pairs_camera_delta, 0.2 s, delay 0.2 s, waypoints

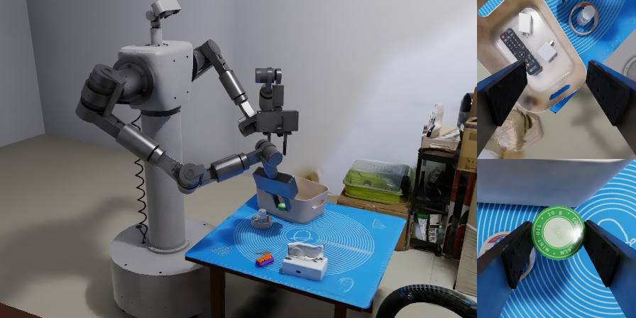R 177 186 1926, 28 73 62, 77 21 -60, 45. L 160 -28 2012, 0 97 22, -98 4 -20, 56. Camera 931, 0 -94 -34

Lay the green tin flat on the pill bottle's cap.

R: position x=-45 y=-15 z=+33 rotation rx=+0.1 ry=-0.1 rz=+0.0 grip=-45 | L: position x=-2 y=+1 z=-1 rotation rx=+0.1 ry=+0.0 rz=+0.0 grip=+1
